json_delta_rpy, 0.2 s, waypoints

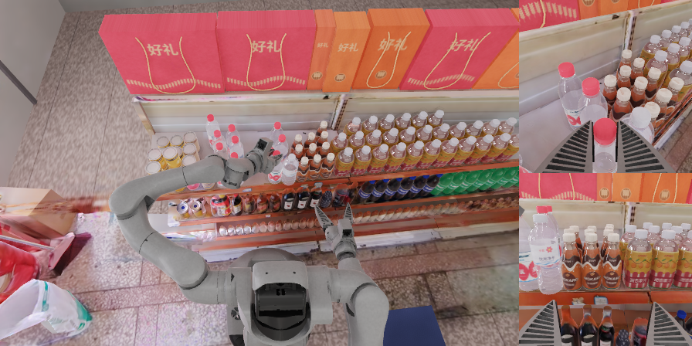R 359 -249 111, 94 3 -34, 3 -100 1, 119. L 545 -25 218, 62 -44 -65, -57 -82 1, 30. Camera -140 42 1267, 50 0 -87, -1 -100 -1

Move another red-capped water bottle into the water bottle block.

{"right": {"grip": 1.00}, "left": {"position": {"x": 2.4, "y": 0.2, "z": 14.5}, "rotation": {"roll": 0.1, "pitch": -0.5, "yaw": 0.0}, "grip": 0.15}}
